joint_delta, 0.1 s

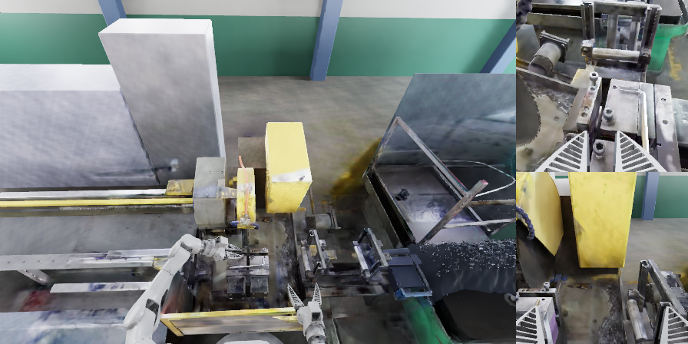R joints -128 3 9 -163 6 -17 6, 334 -260 534, 92 0 -38, 0 -100 -1, 119. L joints 17 41 38 -84 -15 22 -64, 558 39 421, 13 -75 -64, -98 -18 0, 26. Camera -42 -15 1678, 70 -4 -71, -4 -100 2

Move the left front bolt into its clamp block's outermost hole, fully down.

L496490507513508493503501
